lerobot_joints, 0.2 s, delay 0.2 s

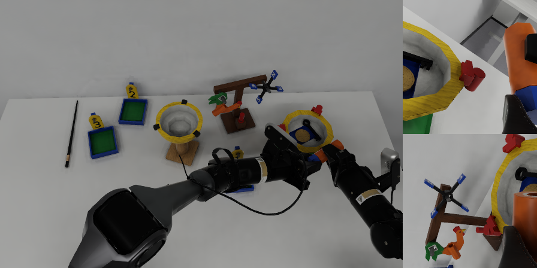R joints 13 71 -16 9 -30 63, 322 -240 170, 92 16 -36, -28 -39 -88, 27. L joints -46 123 -78 53 -37 -65, 309 -197 157, 21 -95 -25, -85 -30 43, 27. Camera 18 67 782, 52 -2 -86, -4 -100 0
{"right_j1.pos": 13.2, "right_j2.pos": 70.6, "right_j3.pos": -16.0, "right_j4.pos": 9.2, "right_j5.pos": -29.8, "right_j6.pos": 63.1, "right_grip.pos": 27, "left_j1.pos": -45.6, "left_j2.pos": 122.9, "left_j3.pos": -78.1, "left_j4.pos": 53.0, "left_j5.pos": -36.7, "left_j6.pos": -64.6, "left_grip.pos": 27}

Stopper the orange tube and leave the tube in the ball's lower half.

{"right_j1.pos": 13.6, "right_j2.pos": 70.5, "right_j3.pos": -16.0, "right_j4.pos": 11.0, "right_j5.pos": -29.9, "right_j6.pos": 61.8, "right_grip.pos": 44, "left_j1.pos": -45.5, "left_j2.pos": 122.9, "left_j3.pos": -78.0, "left_j4.pos": 53.3, "left_j5.pos": -36.3, "left_j6.pos": -64.8, "left_grip.pos": 0}
